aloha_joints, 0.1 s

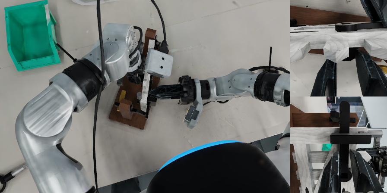R joints -56 -61 87 6 -43 -26 -47, 252 -25 100, 24 97 -2, 0 2 100, 12. L joints -106 31 -94 17 -32 27 -70, 305 1 104, -7 -14 -99, -88 47 0, 20. Camera 91 48 675, 27 -8 -96, -30 -95 0
[-1.846, 0.540, -1.646, 0.303, -0.561, 0.469, -1.219, 0.24, -0.973, -1.061, 1.518, 0.111, -0.743, -0.447, -0.816, 0.15]

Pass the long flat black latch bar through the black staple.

[-1.846, 0.540, -1.646, 0.303, -0.561, 0.469, -1.219, 0.00, -0.973, -1.061, 1.517, 0.110, -0.743, -0.446, -0.816, 0.00]
